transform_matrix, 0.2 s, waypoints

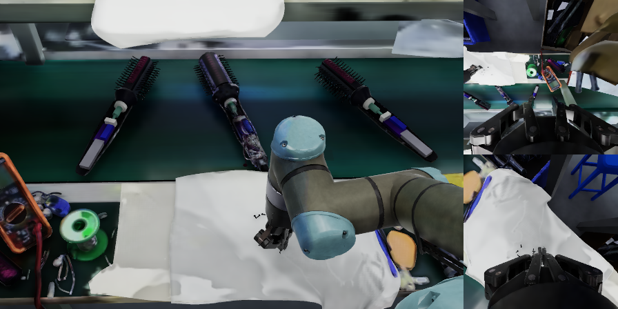R 438 -93 41, 0 0 -100, -64 77 0, 3. L 376 353 395, 46 1 -89, 1 100 1, 46. Camera -11 23 880, 62 -3 -78, -3 -100 1
right matrix: -0.769 -0.639 -0.003 0.438 -0.639 0.769 0.004 -0.093 -0.001 0.005 -1.000 0.041; gripper: 0.003
left matrix: -0.888 0.009 0.459 0.376 0.014 1.000 0.007 0.353 -0.459 0.013 -0.888 0.395; gripper: 0.046

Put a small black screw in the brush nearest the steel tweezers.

right matrix: -0.769 -0.639 0.000 0.471 -0.639 0.769 0.005 -0.129 -0.003 0.004 -1.000 0.054; gripper: 0.000
left matrix: -0.908 0.055 0.414 0.394 0.061 0.998 0.000 0.299 -0.413 0.026 -0.910 0.355; gripper: 0.014
